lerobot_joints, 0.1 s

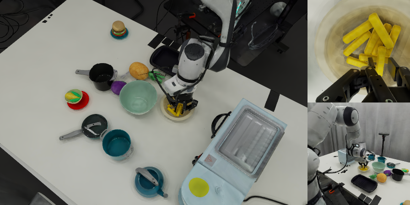R joints 16 44 6 -111 -10 165 1, 598 252 31, 16 8 -98, -47 88 0, 28. Camera 995 513 981, -31 -34 -89, -74 67 1
{"j1.pos": 15.8, "j2.pos": 43.8, "j3.pos": 5.9, "j4.pos": -111.3, "j5.pos": -9.6, "j6.pos": 165.3, "j7.pos": 0.7, "grip.pos": 32}

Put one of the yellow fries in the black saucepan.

{"j1.pos": 15.8, "j2.pos": 43.8, "j3.pos": 6.0, "j4.pos": -111.1, "j5.pos": -9.5, "j6.pos": 164.9, "j7.pos": 0.7, "grip.pos": 29}
